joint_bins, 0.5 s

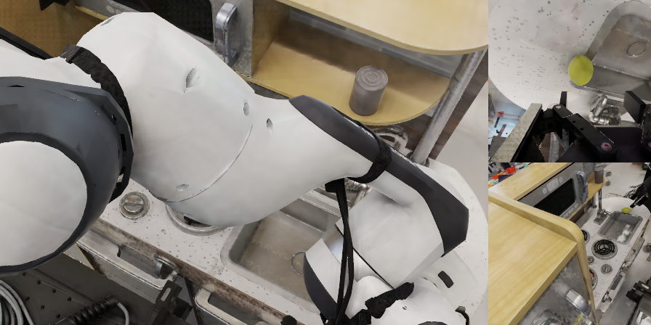R joints -5 62 -35 -99 102 131 -130, 575 -347 85, 51 18 -84, -38 92 -3, 73. Camera 228 -311 906, 42 25 -87, 51 -86 0

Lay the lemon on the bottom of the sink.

125 131 127 133 129 128 132 210
